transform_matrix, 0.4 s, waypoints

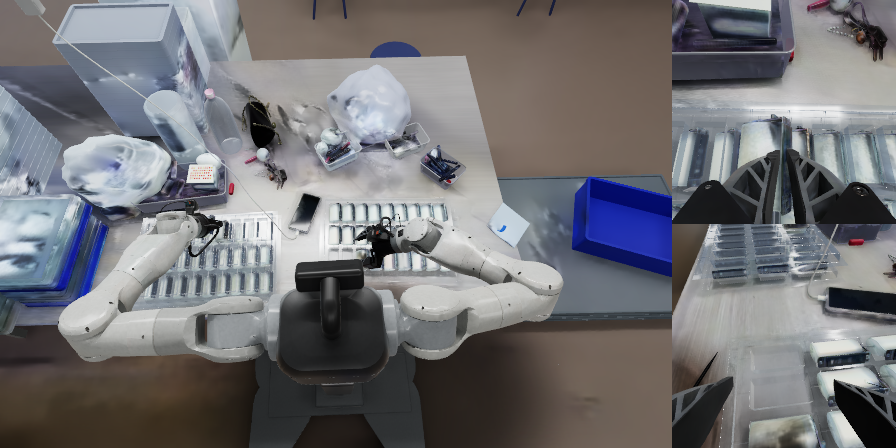R 313 -86 102, 12 75 -65, 99 -16 0, 78. L 417 408 132, 53 -7 -85, 0 -100 9, 6. Camera -164 -14 1232, 46 0 -89, -3 -100 -2
right matrix: 0.107 0.987 0.116 0.313 0.645 -0.158 0.748 -0.086 0.757 -0.005 -0.654 0.102; gripper: 0.078
left matrix: 0.849 0.003 0.528 0.417 0.049 -0.996 -0.073 0.408 0.526 0.088 -0.846 0.132; gripper: 0.006

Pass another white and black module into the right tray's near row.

right matrix: 0.187 0.955 0.231 0.317 0.612 -0.297 0.732 0.014 0.768 0.004 -0.641 0.157; gripper: 0.080
left matrix: 0.843 -0.171 0.511 0.377 -0.098 -0.981 -0.167 0.265 0.530 0.091 -0.843 0.146; gripper: 0.000
